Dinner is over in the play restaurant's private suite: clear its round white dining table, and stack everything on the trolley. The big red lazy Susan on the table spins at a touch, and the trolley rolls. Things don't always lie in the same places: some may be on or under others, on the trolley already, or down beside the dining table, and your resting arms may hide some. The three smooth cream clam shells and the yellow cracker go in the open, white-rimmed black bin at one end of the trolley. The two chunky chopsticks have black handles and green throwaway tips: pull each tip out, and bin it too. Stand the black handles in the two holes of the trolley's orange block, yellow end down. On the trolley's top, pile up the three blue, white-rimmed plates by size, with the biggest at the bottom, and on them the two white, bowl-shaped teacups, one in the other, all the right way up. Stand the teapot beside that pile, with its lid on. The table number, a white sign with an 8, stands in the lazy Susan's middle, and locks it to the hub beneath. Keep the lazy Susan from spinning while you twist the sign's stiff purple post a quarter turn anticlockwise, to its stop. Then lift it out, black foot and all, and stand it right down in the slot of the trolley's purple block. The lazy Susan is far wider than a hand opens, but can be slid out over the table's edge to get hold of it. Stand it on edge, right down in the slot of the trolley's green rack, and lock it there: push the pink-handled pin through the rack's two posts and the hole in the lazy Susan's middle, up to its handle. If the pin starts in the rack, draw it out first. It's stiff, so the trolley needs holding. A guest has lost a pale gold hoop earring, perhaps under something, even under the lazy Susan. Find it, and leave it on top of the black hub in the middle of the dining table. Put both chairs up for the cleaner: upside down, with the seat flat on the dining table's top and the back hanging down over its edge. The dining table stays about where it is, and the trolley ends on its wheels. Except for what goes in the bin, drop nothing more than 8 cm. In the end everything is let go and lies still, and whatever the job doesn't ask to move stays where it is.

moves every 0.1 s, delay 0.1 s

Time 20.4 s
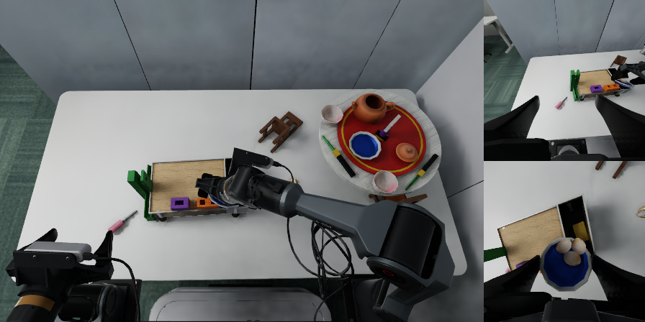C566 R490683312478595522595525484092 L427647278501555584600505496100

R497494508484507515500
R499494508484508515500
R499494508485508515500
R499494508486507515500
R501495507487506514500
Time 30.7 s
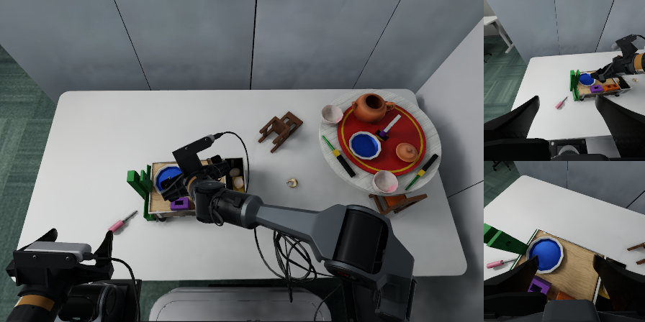C566 R470678323472577557589498546099 L427647278501555584600505496100

R582469524500521500495
R583471518500521500493
R584473514501522500495
R586477510501523501500
R587479508501523501500
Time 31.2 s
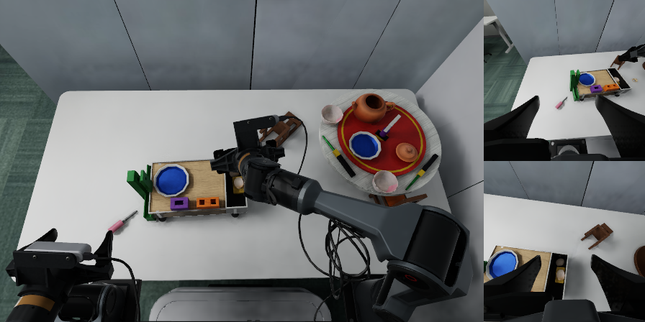C566 R503667332490578562598498519090 L427647278501555584600505496100

R588483510502524500500
R588486513502525499500
R589489515502528499500
R589491516502529499500
R589492513503529499500
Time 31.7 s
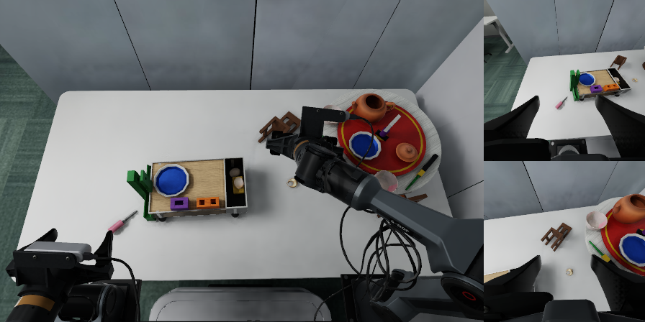C566 R538662338511578562599498485090 L427647278501555584600505496100

R590492509503529499500
R581492503503527499500
R571493498502524499500
R554493496502519498500
R542494495502514498500
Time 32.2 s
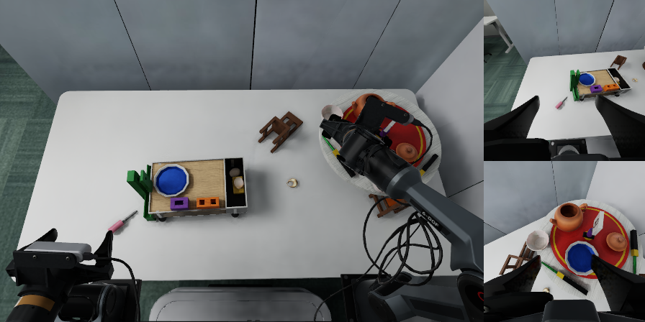C566 R570661342533577555586498450090 L427647278501555584600505496100

R525494496502509499500
R514495498502505499500
R507495499502502499500
R505495499
R505495499
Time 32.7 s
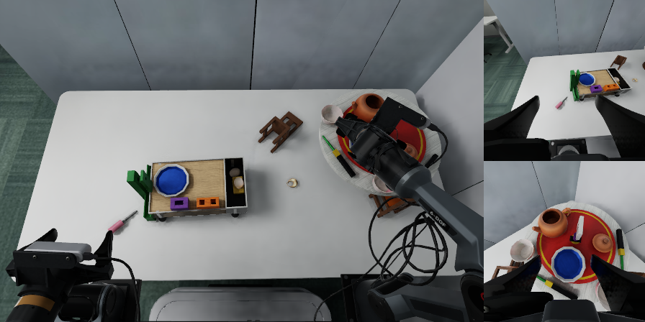C566 R577661341538577552582498443090 L427647278501555584600505496100

R505495500
R504496500
R502498500
hold
hold
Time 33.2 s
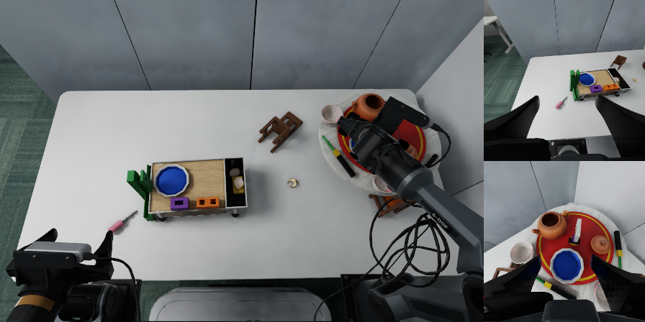C566 R578659341539575553582499442090 L427647278501555584600505496100

hold
hold
R500510500
R500520500
R499525501
R498526503
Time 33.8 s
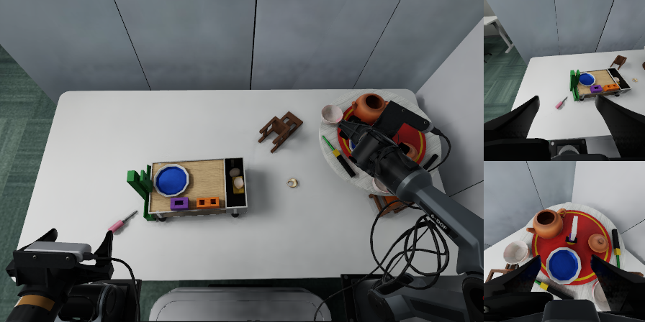C566 R580662340541575552580497441090 L427647278501555584600505496100

R497522504
R497519504500498500500
R497514504
R497511503
R497508503
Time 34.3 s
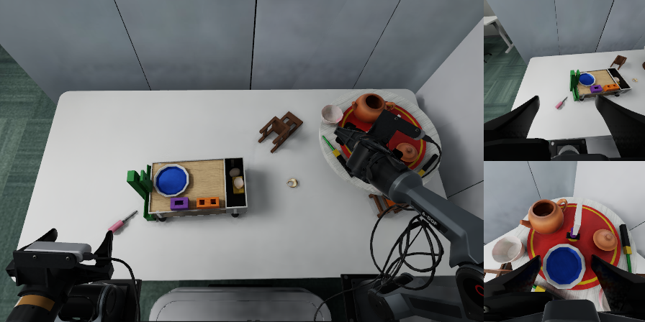C566 R580669340540574553581498442090 L427647278501555584600505496100

R497506502
R497505502
R497505502
R497505502
R498504502
R499502501499499501495
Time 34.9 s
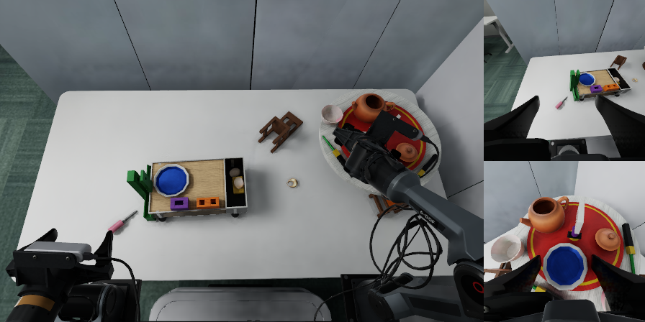C566 R579670341540575553582498442090 L427647278501555584600505496100

R499501500499500501495
R499501500500500500492
R499500500500500500492
R499500500500500500492
R500500500500500500492
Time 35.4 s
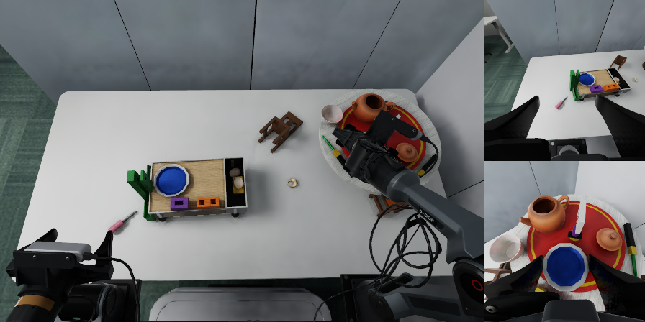C566 R579670341539575553582498442079 L427647278501555584600505496100

R500500500500500500492
R500500500500500500495
R500500500500500500495
R500500500500500500506
hold
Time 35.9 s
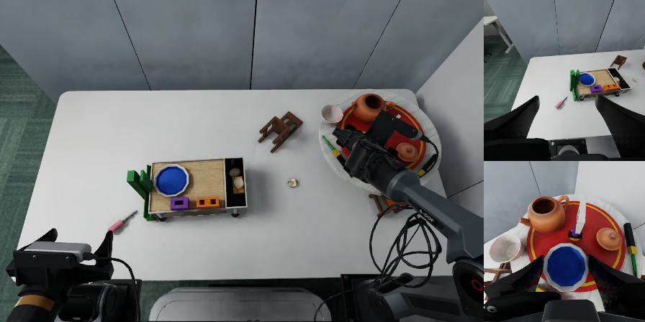C566 R579670341539575553582498442078 L427647278501555584600505496100

hold
hold
R499485500
R498470500
R477467502500492500500
R455469504500485501500
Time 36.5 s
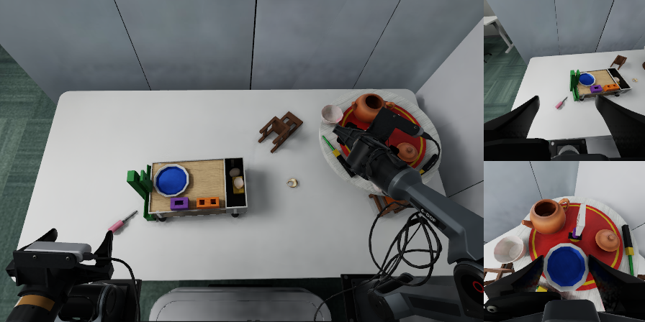C566 R578667341539575553582497443078 L427647278501555584600505496100

R434480502500478501500
R424487500500475501500
R421493494500474500500
R420496491500473500500
R419497488500474500500
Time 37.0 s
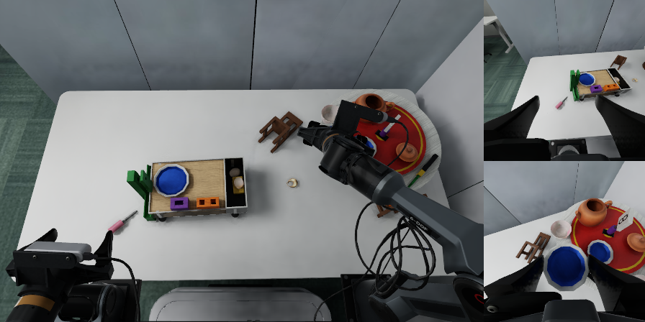C566 R551661340521576561595497470078 L427647278501555584600505496100

R419497487501474501500
R417499488501475501500
R417500490501476501500
R416504493501478501500
R417506494501479502500
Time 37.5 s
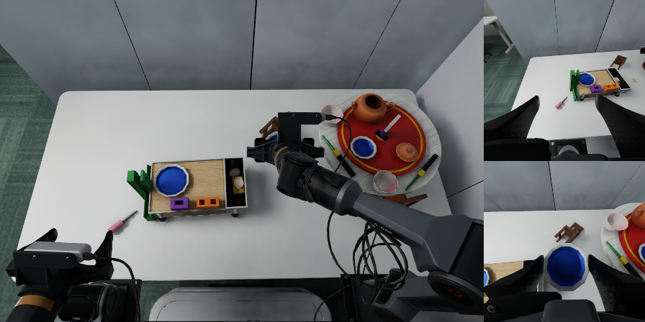C566 R519663335501576565600496504078 L427647278501555584600505496100

R417509492501480502500
R418511489501480502500
R419513484501480502500
R421515481501480502500
R423516476501480502500
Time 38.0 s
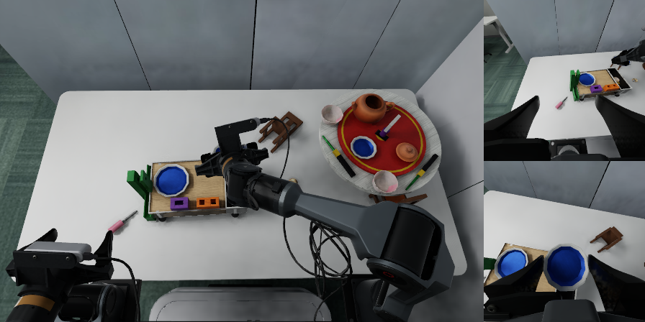C566 R487670330483577562595496530078 L427647278501555584600505496100

R425517473502481502500
R435514473502483502500
R445512475501486502500
R458507480501489502500
R468503484501491503500
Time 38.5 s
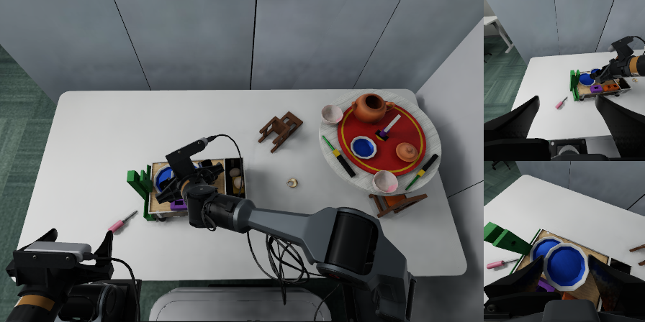C566 R462680320470577557586496550078 L427647278501555584600505496100

R479498490501494503500
R487494495501496503500
R492492498501498502500
R494491499501498502500
R494491499
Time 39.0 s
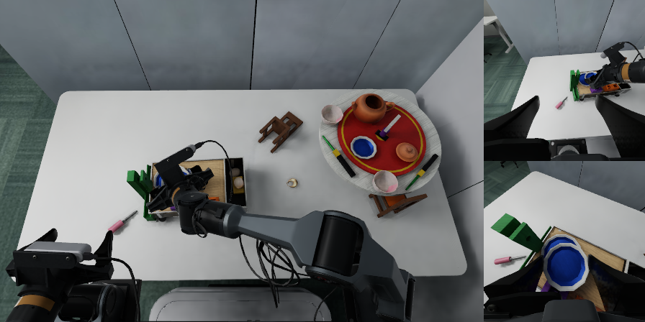C566 R457683317467576556584496555078 L427647278501555584600505496100

R494492498
R495492498
R496494498
R498496499
R499497499
